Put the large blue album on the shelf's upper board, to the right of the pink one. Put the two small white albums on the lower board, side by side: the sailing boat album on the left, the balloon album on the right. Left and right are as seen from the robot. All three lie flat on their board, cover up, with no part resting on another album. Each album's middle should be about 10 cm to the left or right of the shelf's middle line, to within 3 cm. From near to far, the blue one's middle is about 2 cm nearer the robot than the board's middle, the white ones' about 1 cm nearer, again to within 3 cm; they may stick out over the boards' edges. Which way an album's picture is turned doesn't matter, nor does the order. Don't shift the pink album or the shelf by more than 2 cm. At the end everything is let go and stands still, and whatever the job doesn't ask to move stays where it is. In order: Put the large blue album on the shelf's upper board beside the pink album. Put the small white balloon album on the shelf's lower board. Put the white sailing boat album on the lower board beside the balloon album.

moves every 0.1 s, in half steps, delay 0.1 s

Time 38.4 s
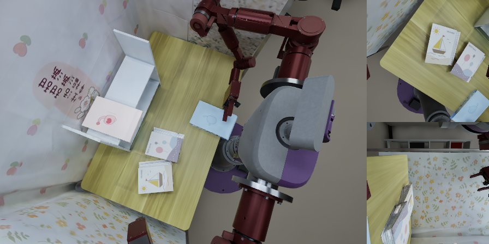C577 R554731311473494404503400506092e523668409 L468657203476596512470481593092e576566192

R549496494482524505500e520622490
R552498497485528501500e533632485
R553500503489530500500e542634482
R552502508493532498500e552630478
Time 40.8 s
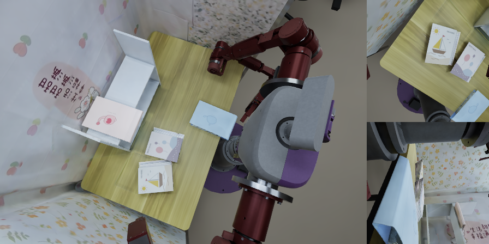C577 R576752316438498421500400504092e543718398 L468657203476596512470481593092e576566192

R481534512509506501500e507494519
R495508504
hold
hold
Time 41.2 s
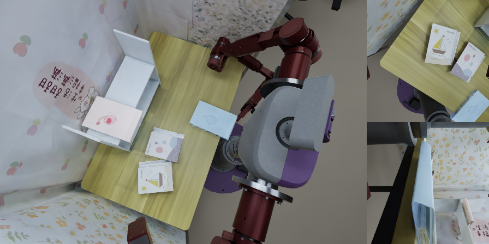C577 R573756318437500423500400499092e543716401 L468657203476596512470481593092e576566192

hold
R472504478500504500500e490496491
R419508439500512500500e476488477
R409504430498512501500e473484474
R452498465498506501500e484492487
R491498493
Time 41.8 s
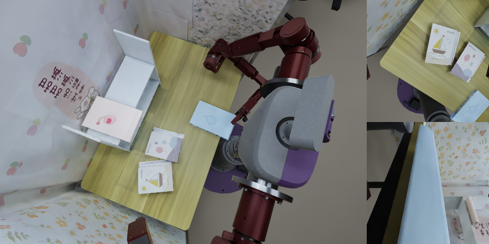C577 R560757307431499427500400500092e541715398 L468657203476596512470481593092e576566192

hold
hold
hold
R500500500500500500460
R500500500500500500460
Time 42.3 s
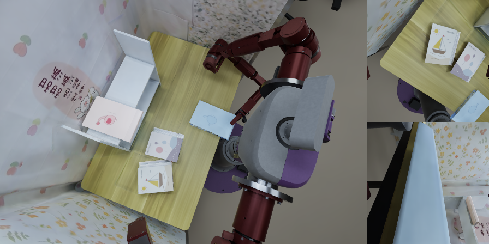C577 R560757307431500427500400500064e540715398 L468657203476596512470481593092e576566192

R500500500500500500460
R500500500500500500460
R500500500500500500460
R500500500500500500475
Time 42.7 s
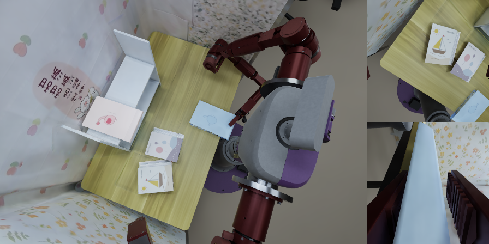C577 R560757307431500428500400500015e540715398 L468657203476596512470481593092e576566192

R500500500500500500487
R500500500500500500487
R500500500500500500487
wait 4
R498478501498500501490
R496454501497500503490
R496424501494500507490
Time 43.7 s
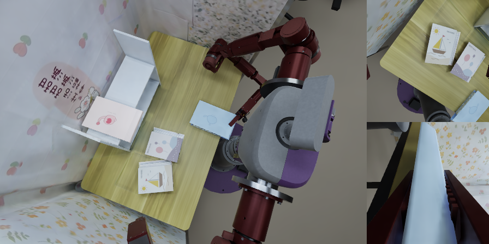C577 R559753308431499427500400501015e539713398 L468657203476596512470481593092e576566192

R494404502492500507490
R494404502492500507490
R494414502493500509490
R496452501496500506490
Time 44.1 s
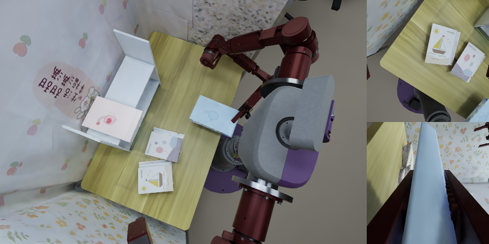C577 R559733308431491428506400507015e535708399 L468657203476596512470481593092e576566192

R498488501
hold
hold
R490498502e494490502
R466496507497498503490e483468511
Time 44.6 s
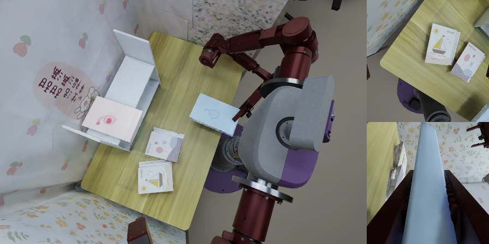C577 R558732308432490428507400507015e533704400 L468657203476596512470481593092e576566192

R434490512495498508490e469438519
R403478520494498513490e458408525
R380464527494496517490e455380528
R366450530494492517490e459362528
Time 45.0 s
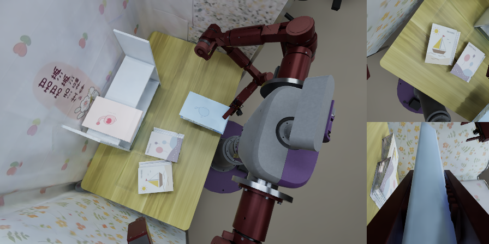C577 R539727312435481427514402513015e527687404 L468657203476596512470481593092e576566192

R358430531492492518490e468346527
R360414530495492519490e481346522
R371404528496490519490e493348516
R385398525496490519490e504360509
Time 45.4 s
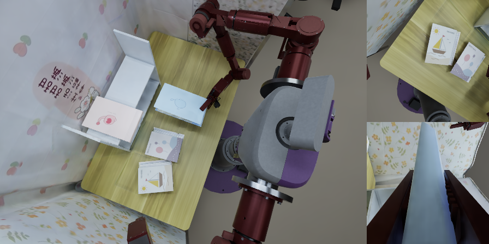C577 R510711318443470424523405520015e522658409 L468657203476596512470481593092e576566192

R407404519497492514490e511382506
R434424512499494509490e512414504
R462454508500498506490e509448501
R486480503e504480500
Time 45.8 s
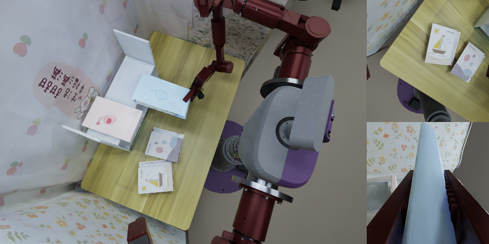C577 R495694321449464422530407523015e523638410 L468657203476596512470481593092e576566192

R498496501
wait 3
R484504504505500496490e500486496
R447514514514502486490e502448482
R404518535523510476490e506410466
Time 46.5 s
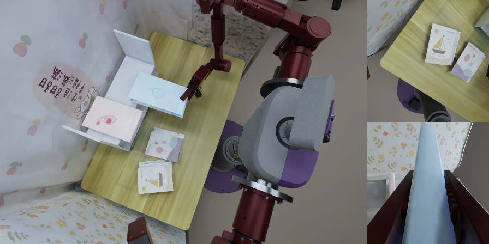C577 R490696323447471421525405519015e524630408 L468657203476596512470481593092e576566192

R377508560527518470490e516386453
R371490577523524472490e524378446
R388476577517524478490e528398451
R431478554509518486490e522436468
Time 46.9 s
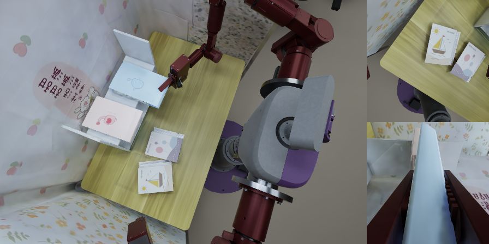C577 R465696337431496427505400501015e527612400 L468657203476596512470481593092e576566192

R474488523505508496490e510474488
R495496504
hold
hold
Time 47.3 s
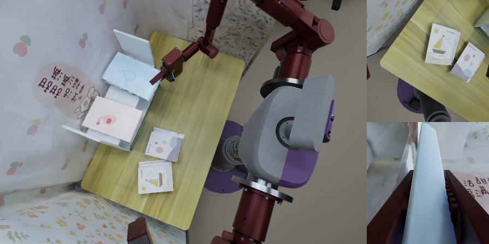C577 R462694340429499430503400499015e529605397 L468657203476596512470481593092e576566192

hold
R498504501499500498490
R498506501
R498506501
R498506501499500498490
R500506500
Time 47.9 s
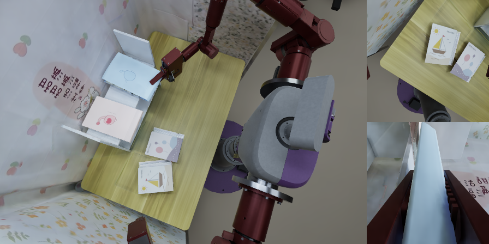C577 R461695340429499430502400499015e529606397 L468657203476596512470481593092e576566192

R500506500499500498490
R498504501
R498504501499500498490
R500504500
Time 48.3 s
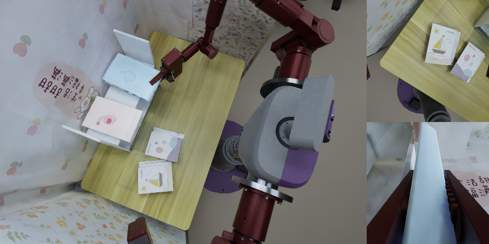C577 R461696340429500430501400500015e529606397 L468657203476596512470481593092e576566192

R500506500499500498490
R498506501
R498504501497500497490
R500504500
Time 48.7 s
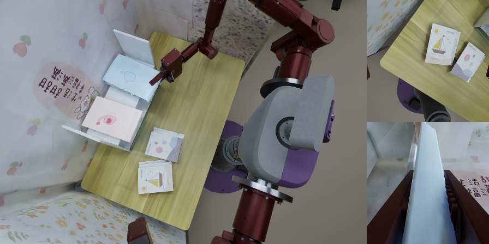C577 R461697340429500430499400501015e528607397 L468657203476596512470481593092e576566192

R500506500
R498506501
hold
R500500500499500498540
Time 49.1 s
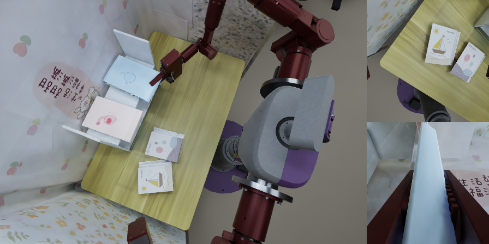C577 R461698340429500430499400501015e528608397 L468657203476596512470481593092e576566192

R500500500499500498540
R500500500500500500540
R500500500500500500539
R500500500499500498526
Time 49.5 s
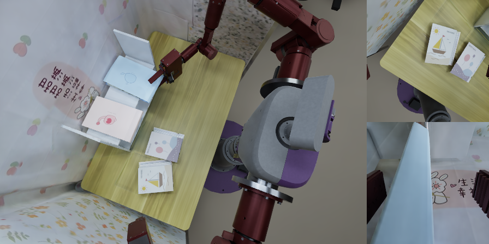C577 R461698340429500430499400501087e528608397 L468657203476596512470481593092e576566192

R500500500499500498506
hold
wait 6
R521512483502494499500e495506498
R561532453501484497500e485520495
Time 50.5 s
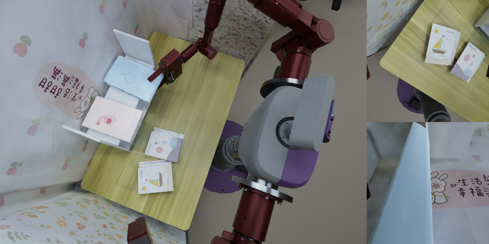C577 R462698339430500429498400501093e528609397 L468657203476596512470481593092e576566192

R570532447499482496500e485524495
R537518473499492496500e492514497
R506504493
hold
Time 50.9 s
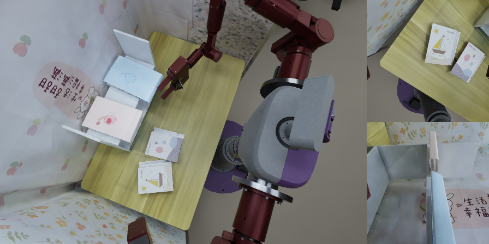C577 R471702332436501423496400501093e526611397 L468657203476596512470481593092e576566192

hold
hold
R499508492e496506501
R490530469506498500500e492518501
R483556440512496498500e485534499
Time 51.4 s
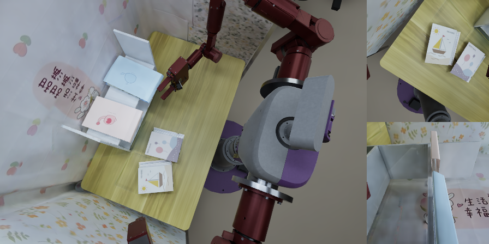C577 R469707328436504423496400498093e524615396 L468657203476596512470481593092e576566192

R480574414513496495500e478548500
R481582396514496492500e476558499
R486584381516494492500e477564496
R494580372515490490500e476570494
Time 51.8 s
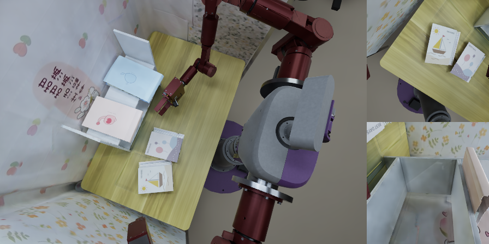C577 R466722308439515422492401487093e521625396 L468657203476596512470481593092e576566192

R501568373513488489500e480568493
R506554382511490489500e484564491
R511538399509490490500e488554492
R510524421505490492500e491542493
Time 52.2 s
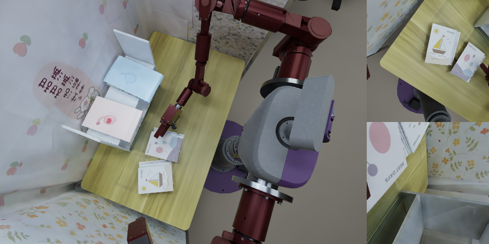C577 R467735283448527419486404477093e517637395 L468657203476596512470481593092e576566192

R508512454502494495500e496526495
R504502483e497510499
hold
hold
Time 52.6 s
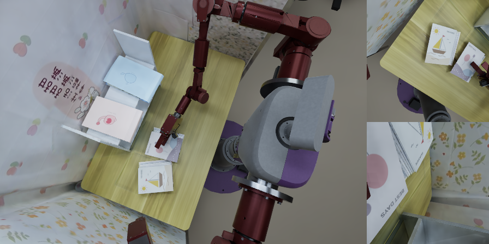C577 R468735277450529418485404476093e516641394 L468657203476596512470481593092e576566192

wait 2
R500502500
R500504500
R500504500
R500504500
R502506499e502516512
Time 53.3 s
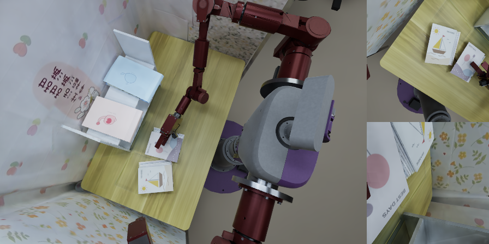C577 R467736277450529418484404476093e516642394 L468657203476596512470481593092e576566192

R502506499e502518512
R500504500
R500504500
hold
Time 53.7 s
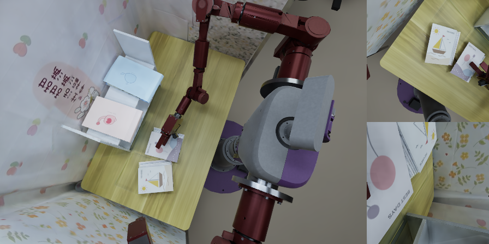C577 R468738277451529418484404475093e516644395 L468657203476596512470481593092e576566192

R500504500
R499504498
R500504500
R500506500e502514510
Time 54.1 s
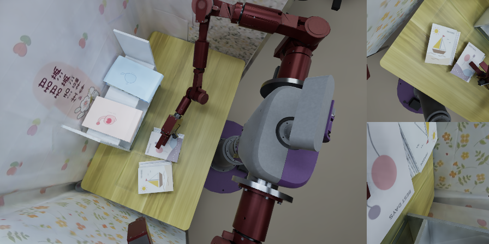C577 R468739277451529418485404475093e516645396 L468657203476596512470481593092e576566192

R500506500e502516510
R500504500
R500504500
R500500500
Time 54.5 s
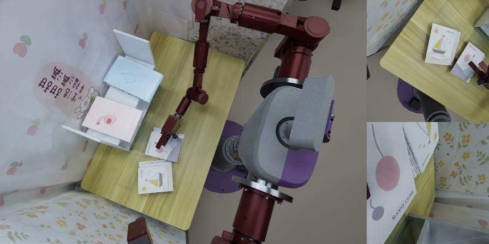C577 R468739277451529418485404475093e516647397 L468657203476596512470481593092e576566192

R500500500
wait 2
R500506500
R500514500
R500510500
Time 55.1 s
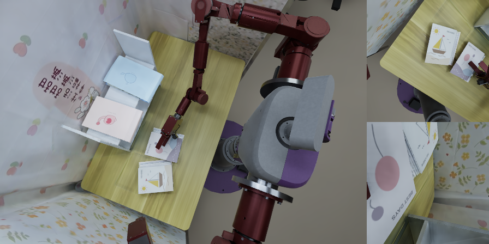C577 R467739276450528418485404476092e516648397 L468657203476596512470481593092e576566192

hold
R513504499
R525504497
R524502495
